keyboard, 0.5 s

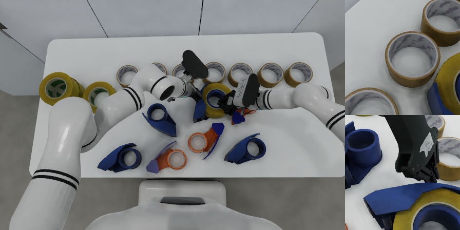R 147 789 243, -54 81 22, 37 0 93, 0. L 59 787 289, 34 90 27, 62 0 -79, 0. Camera 849, -4 97 24, 100 4 0

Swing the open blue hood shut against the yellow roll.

R> a1 r2 L> d22 r1 w5
